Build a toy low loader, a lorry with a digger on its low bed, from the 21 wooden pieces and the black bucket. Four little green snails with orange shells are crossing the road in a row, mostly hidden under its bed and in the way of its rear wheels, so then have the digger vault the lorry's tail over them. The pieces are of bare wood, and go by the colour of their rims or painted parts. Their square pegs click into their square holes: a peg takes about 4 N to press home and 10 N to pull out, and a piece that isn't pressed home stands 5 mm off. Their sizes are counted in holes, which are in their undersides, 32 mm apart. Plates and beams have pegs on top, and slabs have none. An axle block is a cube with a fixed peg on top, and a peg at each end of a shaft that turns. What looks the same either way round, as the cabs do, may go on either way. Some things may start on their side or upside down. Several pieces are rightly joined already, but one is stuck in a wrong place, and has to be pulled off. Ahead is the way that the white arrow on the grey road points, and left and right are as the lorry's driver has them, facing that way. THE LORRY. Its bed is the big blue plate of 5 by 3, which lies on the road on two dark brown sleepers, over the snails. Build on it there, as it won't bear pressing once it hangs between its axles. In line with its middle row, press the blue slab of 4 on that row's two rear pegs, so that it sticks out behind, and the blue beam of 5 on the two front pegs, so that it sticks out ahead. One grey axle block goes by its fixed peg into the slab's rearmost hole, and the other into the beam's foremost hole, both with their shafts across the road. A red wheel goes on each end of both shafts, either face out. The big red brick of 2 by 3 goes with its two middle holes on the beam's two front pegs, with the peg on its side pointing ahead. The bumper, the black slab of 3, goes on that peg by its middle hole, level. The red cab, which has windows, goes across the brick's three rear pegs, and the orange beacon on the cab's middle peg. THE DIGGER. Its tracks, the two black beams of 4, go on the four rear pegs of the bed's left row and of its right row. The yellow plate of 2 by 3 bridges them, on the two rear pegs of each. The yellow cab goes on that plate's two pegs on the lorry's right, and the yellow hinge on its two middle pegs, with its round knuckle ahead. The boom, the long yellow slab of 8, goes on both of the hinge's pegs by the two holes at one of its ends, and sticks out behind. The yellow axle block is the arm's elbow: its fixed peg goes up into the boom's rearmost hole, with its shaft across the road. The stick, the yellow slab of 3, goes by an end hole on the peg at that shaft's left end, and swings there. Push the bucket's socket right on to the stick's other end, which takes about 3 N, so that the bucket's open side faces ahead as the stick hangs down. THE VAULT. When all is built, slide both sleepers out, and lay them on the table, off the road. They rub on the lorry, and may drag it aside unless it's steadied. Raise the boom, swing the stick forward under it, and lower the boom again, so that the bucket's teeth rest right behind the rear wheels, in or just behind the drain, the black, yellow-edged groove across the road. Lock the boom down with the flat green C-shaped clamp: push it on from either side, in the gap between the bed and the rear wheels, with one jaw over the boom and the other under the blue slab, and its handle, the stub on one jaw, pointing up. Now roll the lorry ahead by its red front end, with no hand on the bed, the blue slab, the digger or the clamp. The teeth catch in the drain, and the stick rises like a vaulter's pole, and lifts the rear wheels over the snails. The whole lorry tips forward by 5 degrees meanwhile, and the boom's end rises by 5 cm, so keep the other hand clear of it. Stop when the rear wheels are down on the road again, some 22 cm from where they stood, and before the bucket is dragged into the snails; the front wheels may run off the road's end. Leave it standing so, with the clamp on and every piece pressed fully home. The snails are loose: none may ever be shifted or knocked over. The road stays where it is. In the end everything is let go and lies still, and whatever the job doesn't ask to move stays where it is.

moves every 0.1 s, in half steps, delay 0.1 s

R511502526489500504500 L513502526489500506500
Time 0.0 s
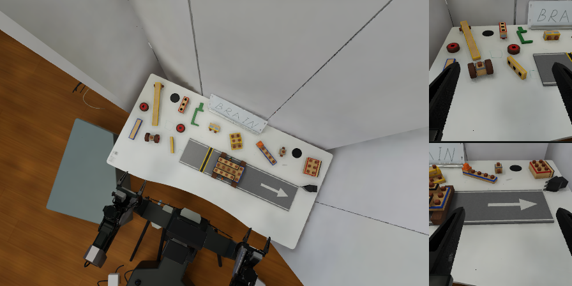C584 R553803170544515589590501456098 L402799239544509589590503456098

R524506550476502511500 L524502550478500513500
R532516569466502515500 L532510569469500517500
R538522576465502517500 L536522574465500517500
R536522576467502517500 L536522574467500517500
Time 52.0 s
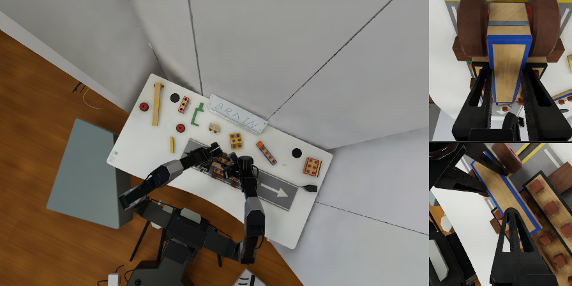C584 R507827252438572531577548543000 L494836256524596488541501591031

R493516497
R495512497
R498506498
R500504498
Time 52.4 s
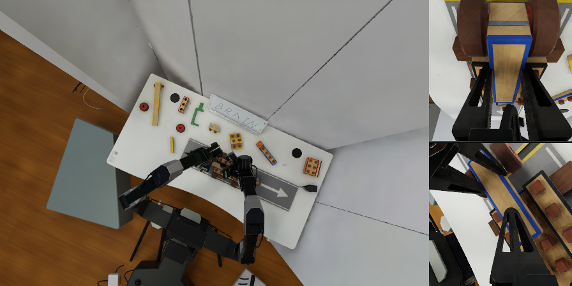C584 R506829252437572530576548543000 L494836256524596488541501591031

R500504498
R500504498
R500504498
hold
R500504498
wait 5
L501504504
L503510505500500498490
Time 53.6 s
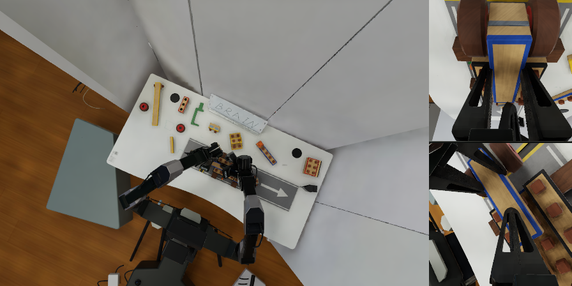C584 R506830252437572529576549543000 L494835256524596488541501591031

L503510505
L500510502
L498508500
L498506500
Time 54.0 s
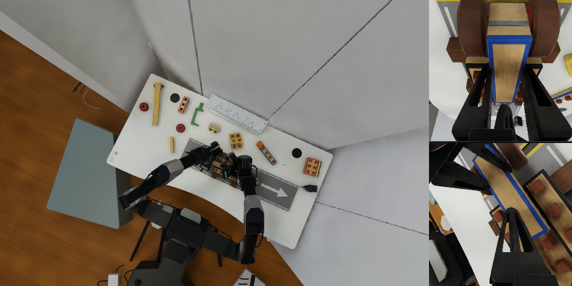C584 R506830252437572529576549543000 L495837257525596489541500591031

L498504498
hold
hold
hold
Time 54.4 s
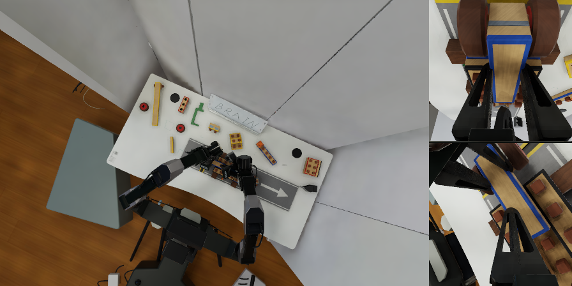C584 R506830252437572529576549543000 L495837257525596489541500591031

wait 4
R500504500 L503494493502502500490
R502508502 L504488489
R504510501 L503496493
R504512499 L499502504
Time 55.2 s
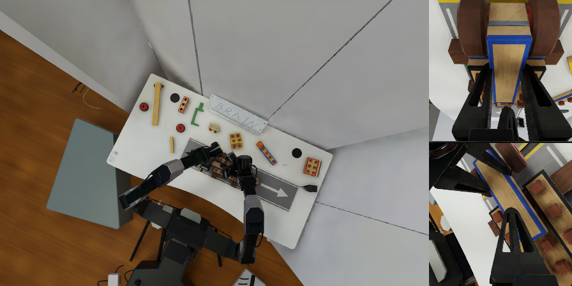C584 R506830252437572529576549543000 L495837256525596488542500591031

R504512499 L497506507
R504512501 L497504505
R502512502 L498502502
R502514500 L500502502
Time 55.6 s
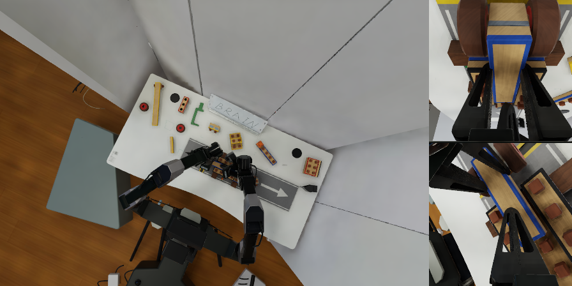C584 R506832252437572529576549543000 L495838256525596488542500591031

R504514499 L500504502
R504514499 L500506502
R504512499 L498508502
R502512500 L498510502
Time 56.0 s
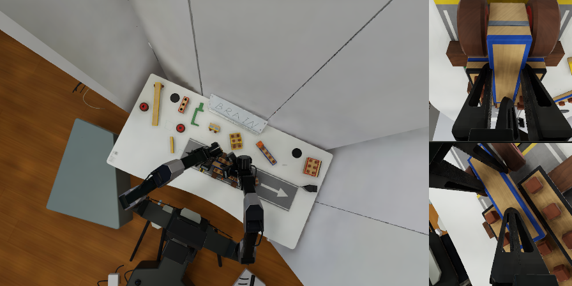C584 R506835252437572529576549543000 L495839257525596489542500591031

R502512500 L498514500
R502512500 L498516500
R508536488491500496500 L498514500
R514562479486502491500 L496516501
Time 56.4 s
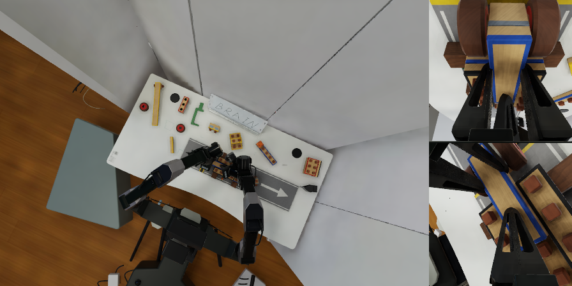C584 R506836252437572529575549544000 L496840257526596489542499591031

R518576468477504488500 L496518501
R522590457471506486500 L496520499
R522588459471504486500 L496520501
R520586459472504485500 L496520501
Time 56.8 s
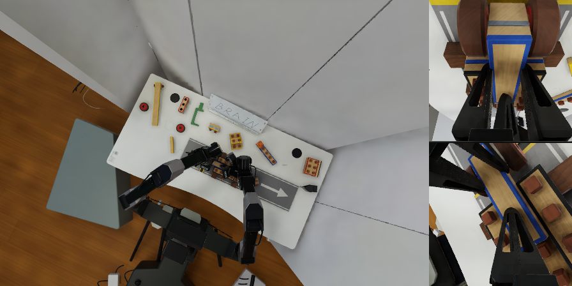C584 R506836252437572529575548545000 L496840257527596489542499591031

R515564472480502490500 L496520501
R509546482487502495500 L496520499
R507544484487502495500 L496520499
R504534489491502498500 L496520501
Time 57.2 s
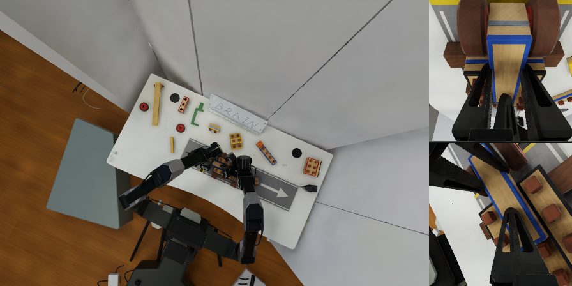C584 R506836252436572529575548545000 L496840257527596489542499591031

R501524496496500499500 L496520501
R500518498498500498500 L496520501
R498512500498500500500 L496520499
R500508500 L496520501
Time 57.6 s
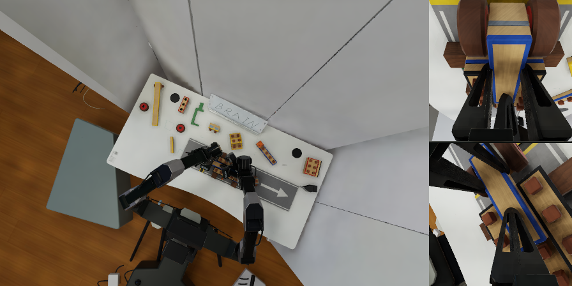C584 R506836252436571530574549546000 L496840257527596489541499591031

R502502498 L496520501
R502498498 L496520499
R502492498496502499500 L496520499
R502486498 L496520501
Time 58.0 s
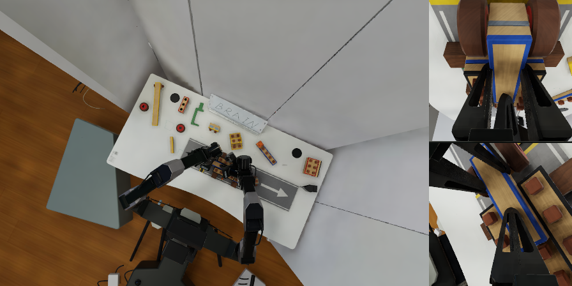C584 R506836252436571528575550544000 L496840257527596489542499591031

R502488500 L496520501
R502492502 L496520499
R503494504 L496520501
R500496502 L496520501
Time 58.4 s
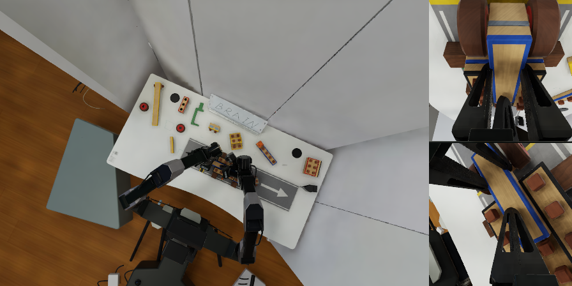C584 R506835251436572527575550544000 L496840257527596489542499591031

R500496502 L496520499
R500496502 L496520501
R501496504 L496520501
R501496504 L496520501
R502496502 L496520499
L496520499
L496520501
L496520501
L496520499
R502478502 L496502499
R502456502500502498500 L497486496
R503462505 L499476494
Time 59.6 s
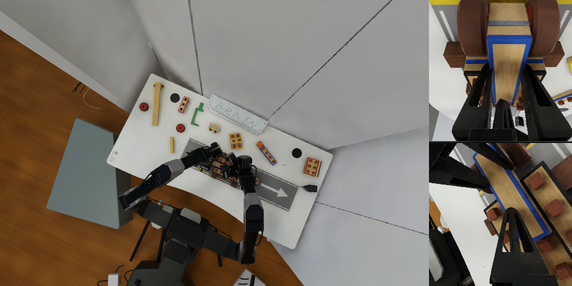C584 R507832251437573527576550542000 L495839257525596489542500591031

R501478506 L505468493
R500494502 L506468491
L505472493
L503476495
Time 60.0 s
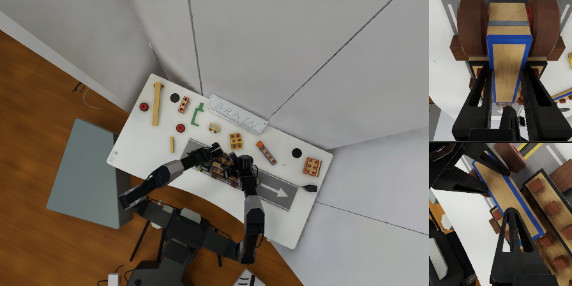C584 R507829252437572529576549543000 L496835255524596488542501591031

L504480497
L502490502
L499502504
L495508507
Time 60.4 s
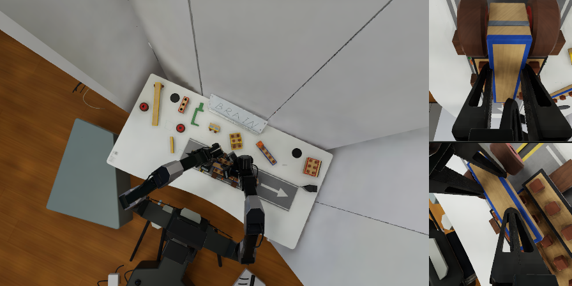C584 R507828252437572529576549543000 L496834255525596488542500591031

L495506505
L495500505
L499494504
L501494504
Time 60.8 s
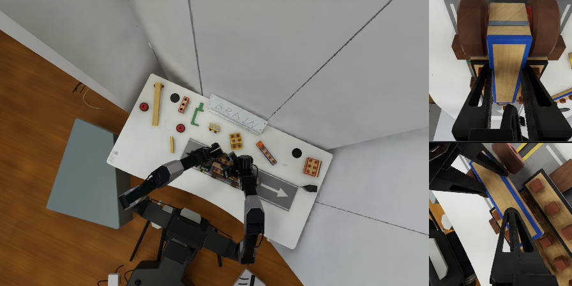C584 R507829252437572528576549543000 L495835255524596488542501591031

L501494504
L498496502
L498496502
L500496502
L500494502
L500494502
L498496502
L498496502
L500494502
L501494504
L500494502
L500496502
L500496502
L498496502
L498496502
L500494502
L500494502
L498496502
L500496502
L500496502
L500496502
L498496502
L499500504
L497506507
L498510509
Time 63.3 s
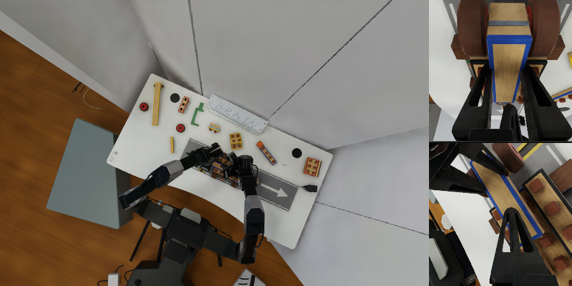C584 R507829252437572529576549543000 L495836256525596489542500591031

L497508507
L499504506
L499506504
L498504502
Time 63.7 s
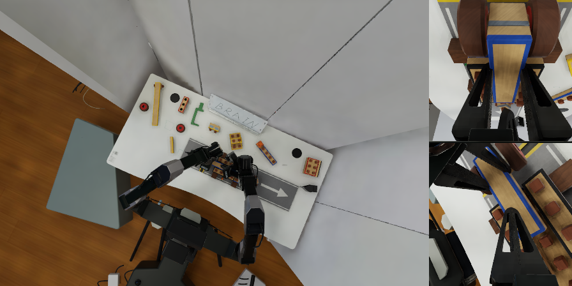C584 R507829252437572529576549543000 L495837257525596489542500591031

hold
hold
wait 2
R500506498 L500498500500498500490
R500510498
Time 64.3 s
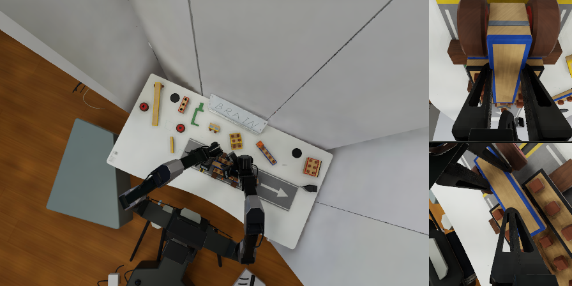C584 R507829252437572529576549543000 L495837257525596489542500591031

R500512498 L500500500
R500512498 L500502500
R500510498 L500504500
R500508498 L500506500
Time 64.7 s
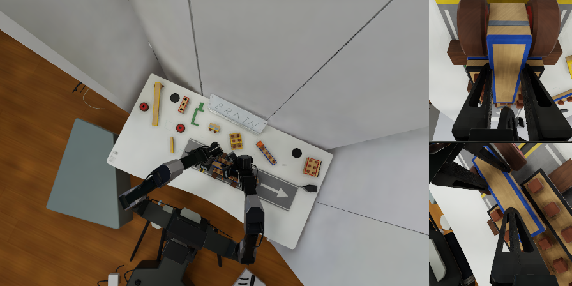C584 R507830252437572529576549543000 L495838257525596489542500591031

R500508498 L500506500
R500508498 L498508500
R500508498500498500500 L500506498
R500508498 L504504497
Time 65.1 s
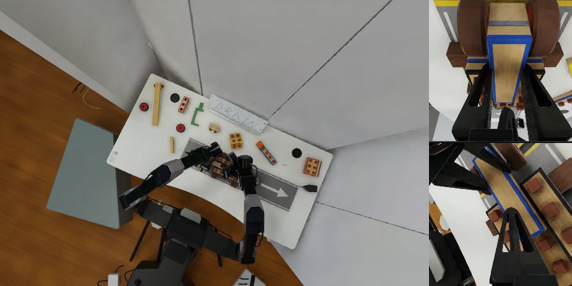C584 R507831252437572529576549543000 L495839257525596489541500591031

R498508498 L504498497
R498510498 L502496498
R500510498 L498496500
R500508498 L496498503
